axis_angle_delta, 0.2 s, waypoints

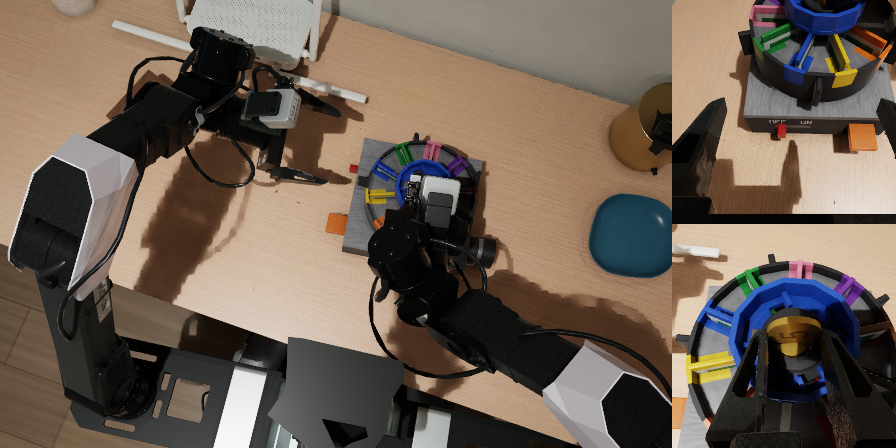R 340 -50 146, 86 7 -51, 6 -100 -3, 31. L 373 96 160, 5 -91 -41, -100 -4 -2, 94. Camera 99 21 929, 22 5 -98, 21 -98 0

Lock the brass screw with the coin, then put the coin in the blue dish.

right position: -0.1 0.4 -0.2; rotation: -0.08 0.11 -0.99 7.8; gripper: 2.0
left position: 0.0 0.0 0.0; rotation: -0.44 -0.65 -0.62 0.4; gripper: 9.4
